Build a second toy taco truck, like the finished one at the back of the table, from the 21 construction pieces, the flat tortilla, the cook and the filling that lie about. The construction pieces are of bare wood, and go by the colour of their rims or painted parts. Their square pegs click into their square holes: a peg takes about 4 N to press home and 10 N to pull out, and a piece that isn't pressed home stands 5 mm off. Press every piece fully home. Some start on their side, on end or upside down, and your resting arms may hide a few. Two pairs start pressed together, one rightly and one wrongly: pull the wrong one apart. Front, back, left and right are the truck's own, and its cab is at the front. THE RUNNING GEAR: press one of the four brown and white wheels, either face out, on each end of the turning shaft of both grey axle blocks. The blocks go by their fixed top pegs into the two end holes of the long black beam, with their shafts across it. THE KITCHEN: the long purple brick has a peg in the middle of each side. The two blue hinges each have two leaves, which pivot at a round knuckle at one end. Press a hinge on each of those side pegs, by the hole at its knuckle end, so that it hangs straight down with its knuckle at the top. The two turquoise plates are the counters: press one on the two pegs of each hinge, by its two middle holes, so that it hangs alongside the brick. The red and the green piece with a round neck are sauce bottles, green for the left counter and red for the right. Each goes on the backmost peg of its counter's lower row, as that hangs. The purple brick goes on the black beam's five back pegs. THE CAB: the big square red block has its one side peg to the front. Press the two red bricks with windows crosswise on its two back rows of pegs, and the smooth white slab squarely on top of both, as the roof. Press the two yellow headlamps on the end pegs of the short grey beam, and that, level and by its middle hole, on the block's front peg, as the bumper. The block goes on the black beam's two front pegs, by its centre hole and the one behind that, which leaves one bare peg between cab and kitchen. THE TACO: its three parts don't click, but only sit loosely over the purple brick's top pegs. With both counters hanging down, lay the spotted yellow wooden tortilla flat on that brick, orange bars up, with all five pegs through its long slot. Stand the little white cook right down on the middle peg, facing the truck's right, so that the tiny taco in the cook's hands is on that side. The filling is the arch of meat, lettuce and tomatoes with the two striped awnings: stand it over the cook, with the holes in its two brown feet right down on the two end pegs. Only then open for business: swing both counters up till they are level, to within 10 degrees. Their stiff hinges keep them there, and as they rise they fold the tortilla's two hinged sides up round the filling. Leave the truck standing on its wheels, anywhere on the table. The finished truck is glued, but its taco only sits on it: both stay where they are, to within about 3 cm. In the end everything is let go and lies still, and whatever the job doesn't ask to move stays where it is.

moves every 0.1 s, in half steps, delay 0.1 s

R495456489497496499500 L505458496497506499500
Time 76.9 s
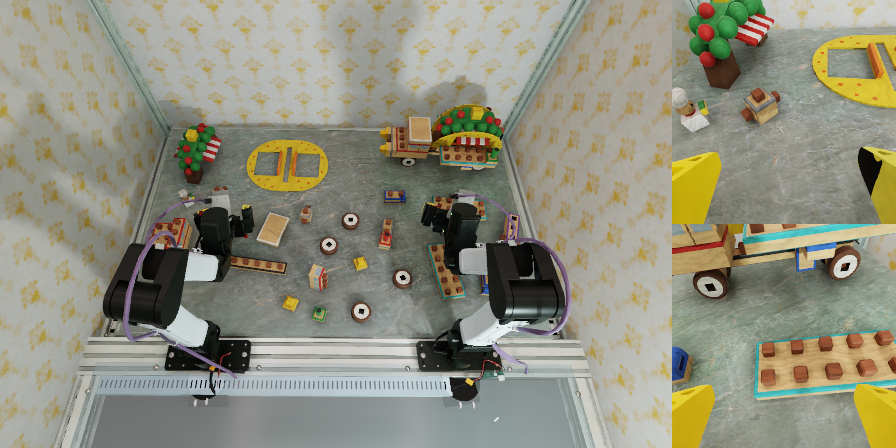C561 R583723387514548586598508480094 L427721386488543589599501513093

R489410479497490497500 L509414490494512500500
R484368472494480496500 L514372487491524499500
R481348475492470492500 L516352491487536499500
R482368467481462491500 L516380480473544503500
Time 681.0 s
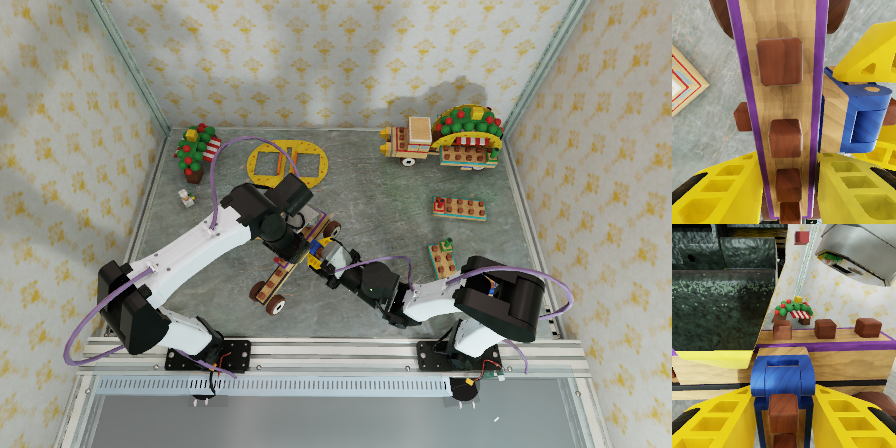C561 R489696344424505564562477575041 L478695341521597511577490437031

R500494496 L488500512504496505490
R500494496 L487500510504496505490
R500494496 L487500510504496505490
R515494483 L489500509504496505490
R528494473 L489500509504496505490
R549496457 L489500509504496505490
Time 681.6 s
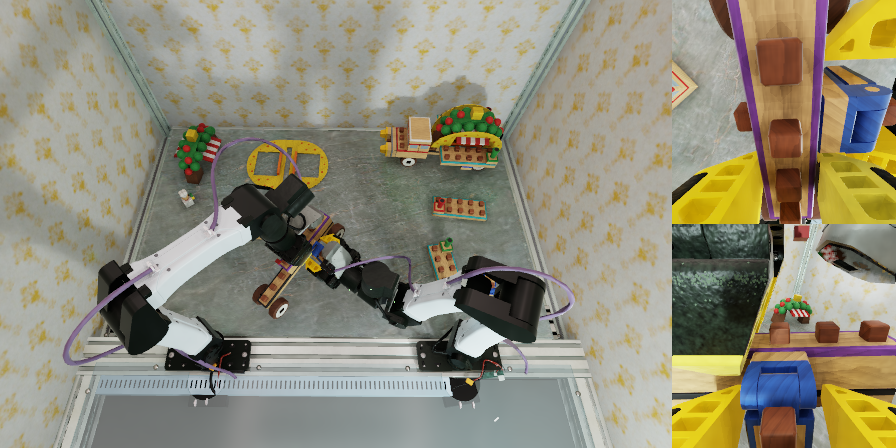C561 R490696344424505565562477575049 L479695340523597509576488436031

R561502444 L489500509504494505490
R572514454488506497540 L489502509504496505490
R582524472478518494540 L491502508504496505490
R562530487477518492521 L491502508504496505490
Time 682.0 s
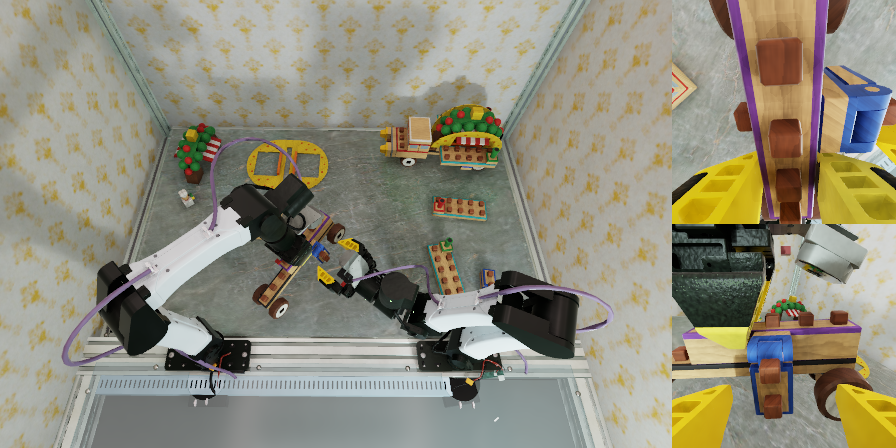C561 R500693338426504567565479573079 L479695340523597509576488436031

R566550492471522488500 L492502508502496506490
R574572495464526481500 L493502505
R564566492469520483500 L495502504
R570564492468522485500 L496502502
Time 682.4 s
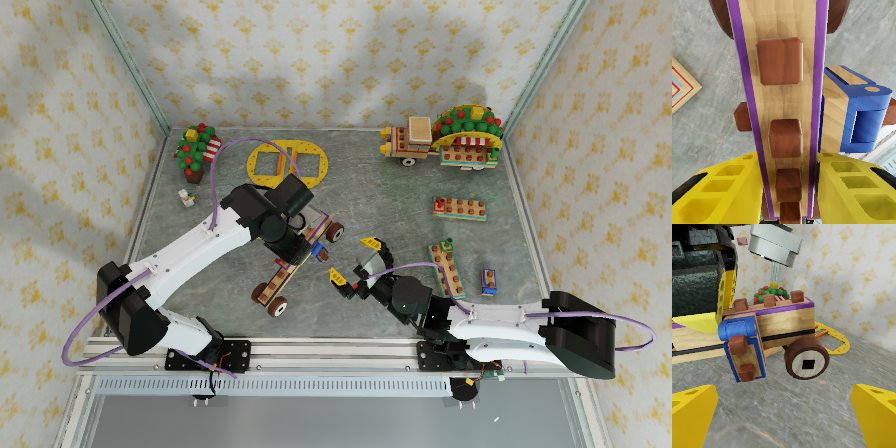C561 R510692338435511575573486566089 L479695340522597511576490436031

R577574491462524481500
R565566490467520484500
R572562491467524484500
R578560495465526484500
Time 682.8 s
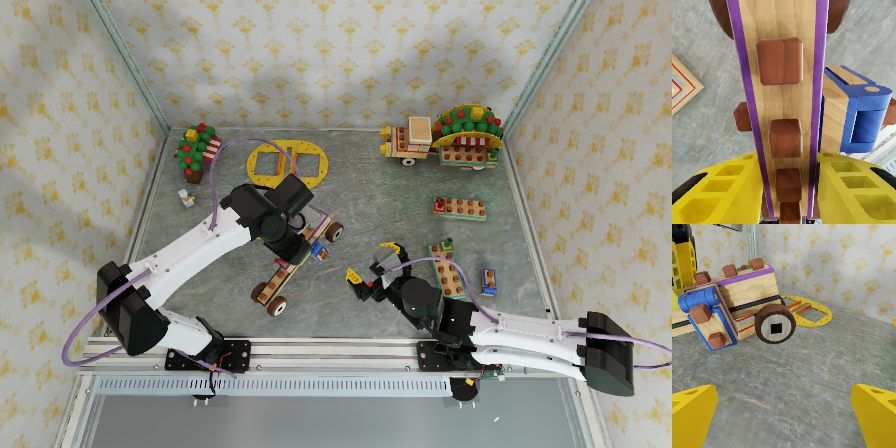C561 R520697337444523579580493559089 L478695341522597511576490436031

R561548496470522486500
R568538495469524489500
R578534500467530490500
R567532500473526492500
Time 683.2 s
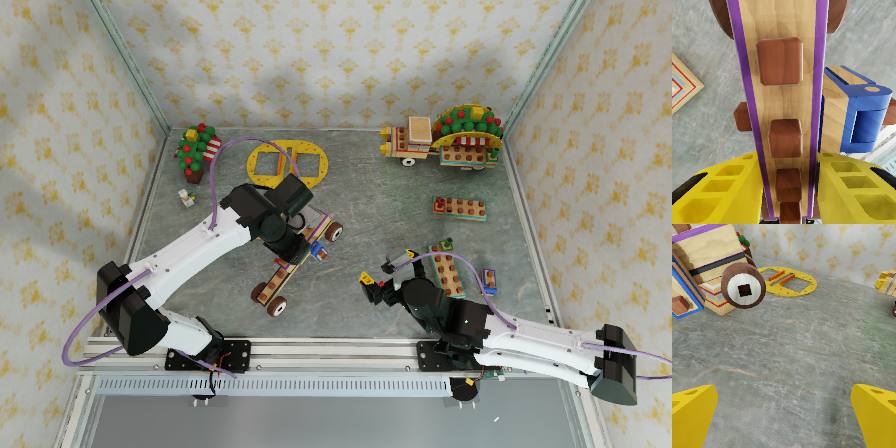C561 R530702337454537581586496551089 L478695341521597511577490437031

R573536497470526491500
R579538497468528492500
R564530497474522494500
R563532491470522495500
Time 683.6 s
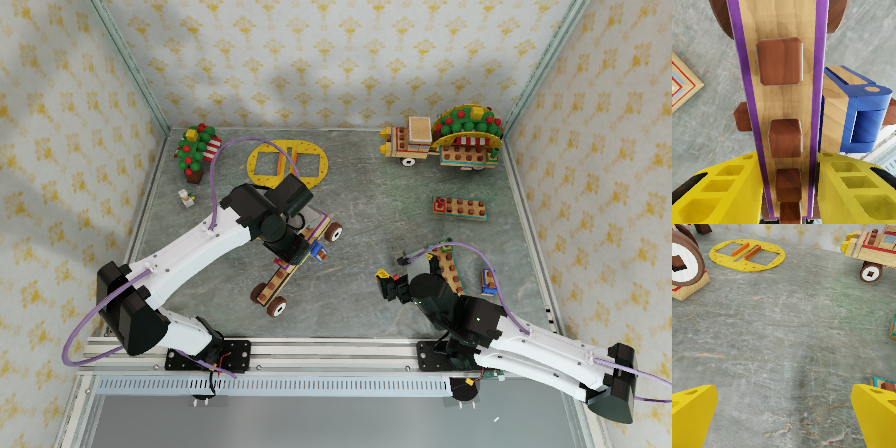C561 R542706338469549582593498536089 L478695340521597511577490437031

R566536487465520495500
R554528490471516497500
R556530489469518498500
R557536487466516497500
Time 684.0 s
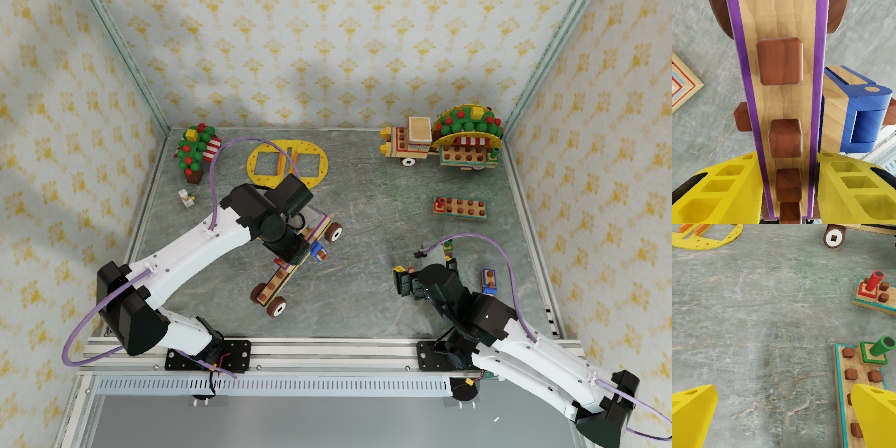C561 R553709339483560578598499522089 L478695340521597511577490437031

R545528489471514499500
R545530489478502500500
R546532491485492500500
R561536496489490500500
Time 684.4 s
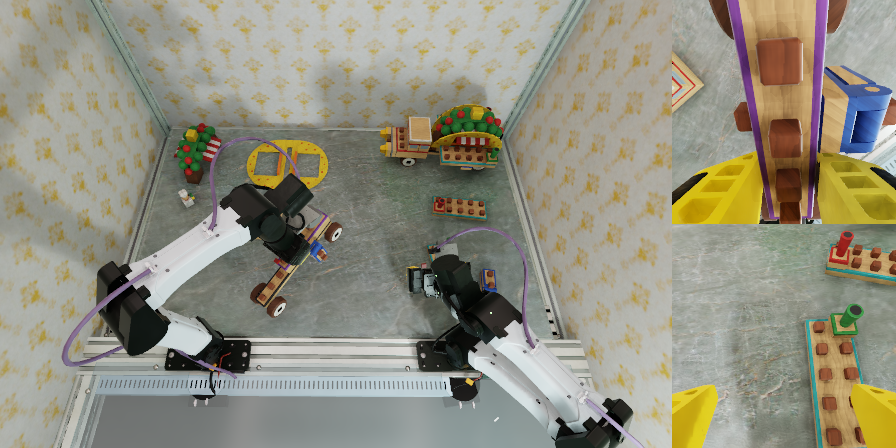C561 R564713339494568573600500508089 L478695340521597511577490437031

R547552498490480498500
R523560499490470498500
R500550506494466502500
R492532517502466504500
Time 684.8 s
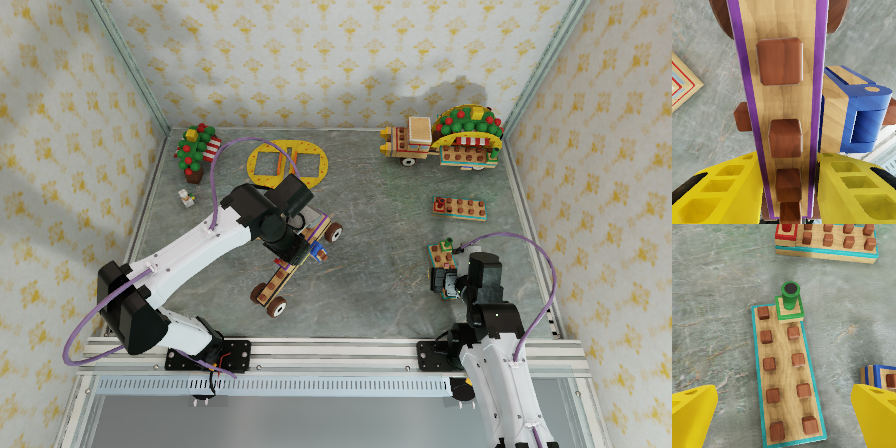C561 R578719339501573569600499499089 L478695340521597510577490437031

R490522524506470504500
R492516523508474503500
R489510520510478502500
R483510520510482502500
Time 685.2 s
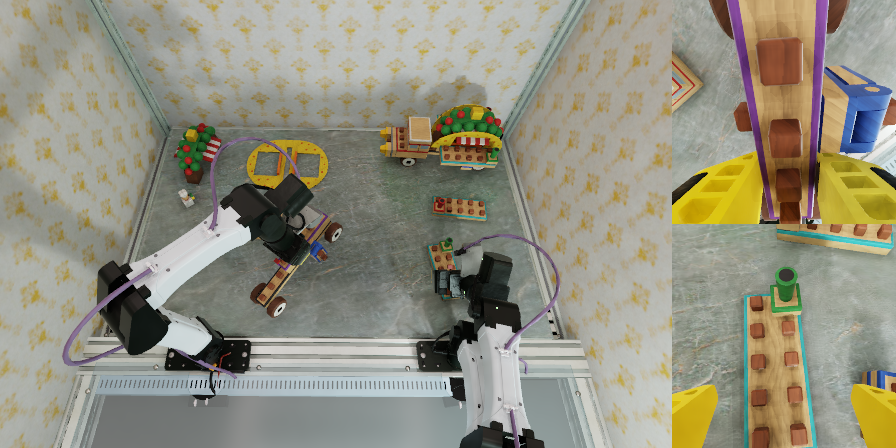C561 R581723340497574567600499506089 L478695340521597510577490437031

R481512521508484503500
R482516523506486504500
R482518523506488504500
R480518524508488503500
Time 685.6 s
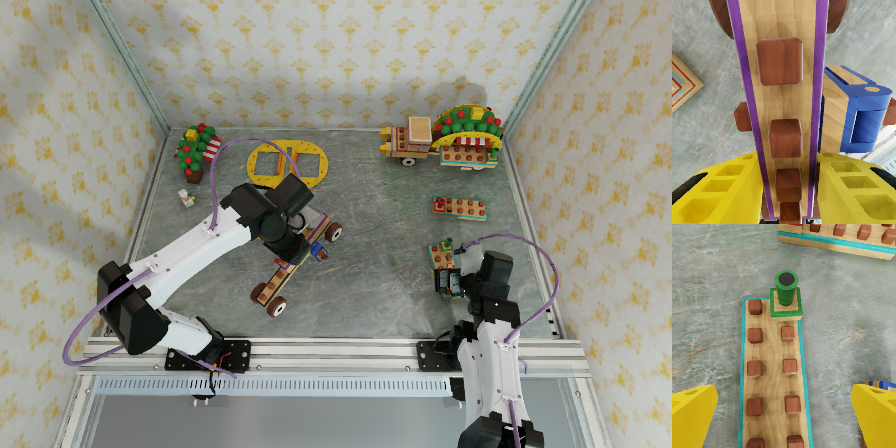C561 R581724341496574567600499508089 L478695340521597511577490437031

R480512519509488505500
R485506515508492503500
R486502513506492504500
R487504510506492504500
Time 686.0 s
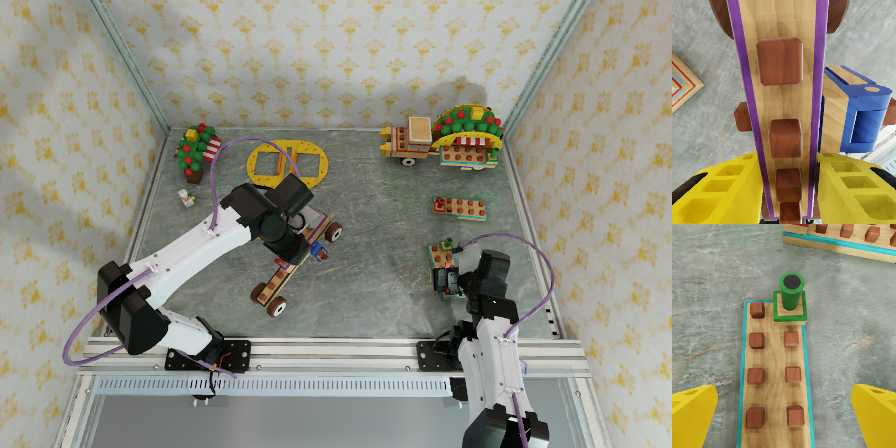C561 R580725343495573568600498510089 L478695340521597511577490437031

R486506508504492505500
R485506506504494505500
R486506504504494505500
R488504503502494504500
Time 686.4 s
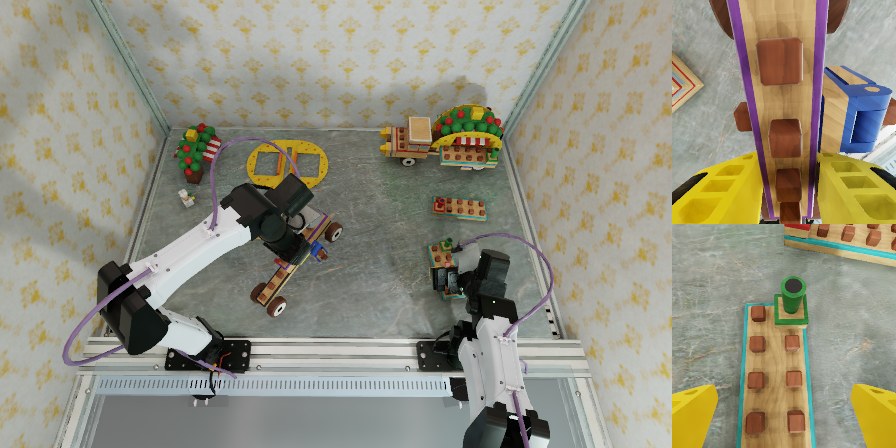C561 R580726344494572569599499511089 L478695340521597511577490437031

R493500503
R496498502
hold
hold
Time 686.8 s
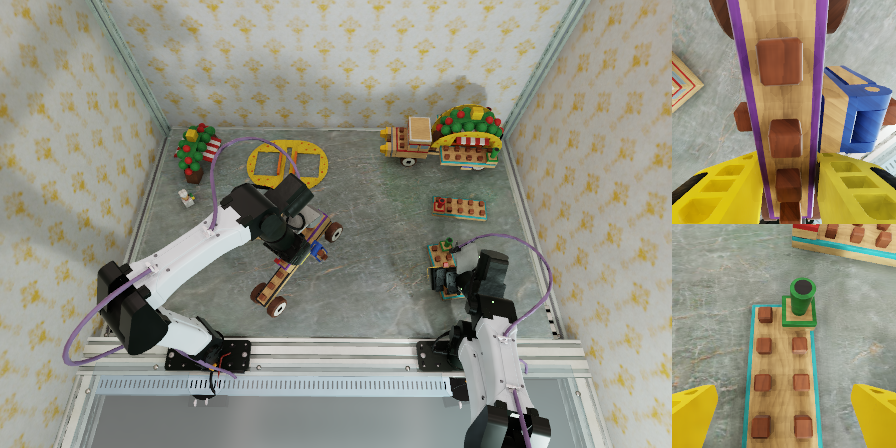C561 R578726344491572569599500513089 L478695340521597511577490437031

hold
hold
R498510510
R498522520
R497532529
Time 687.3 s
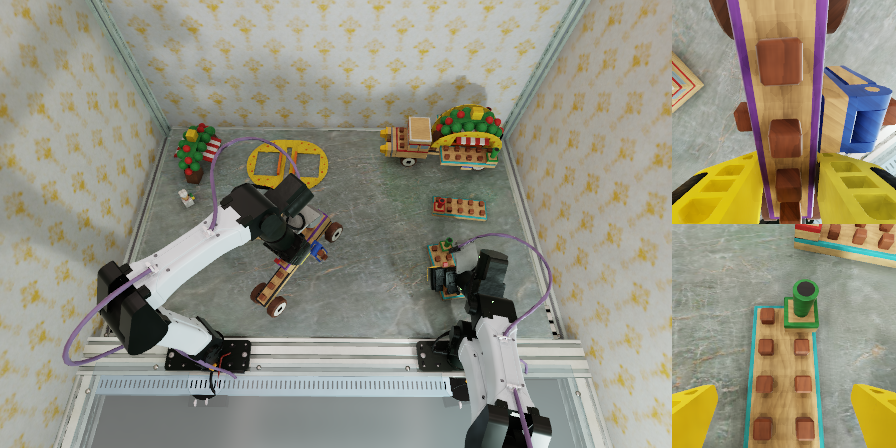C561 R578726345490572569599500514089 L478695340521597511577490437031

R502532532
R506514530507508497500
R511502532511508495500
R512500529511508495500
